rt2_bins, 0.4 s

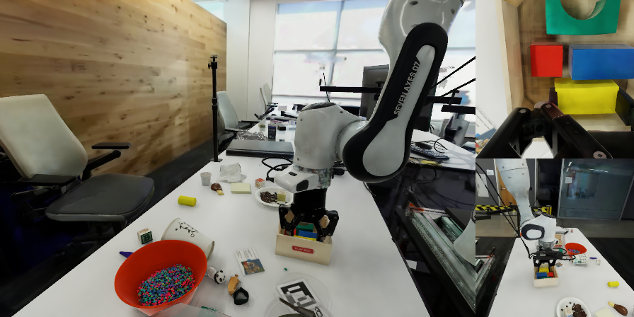R 418 65 36, -2 0 -100, -100 -3 2, 60. Camera 441 585 430, 28 -90 -33, -95 -30 1

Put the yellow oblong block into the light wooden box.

0 128 128 128 127 128 128 38
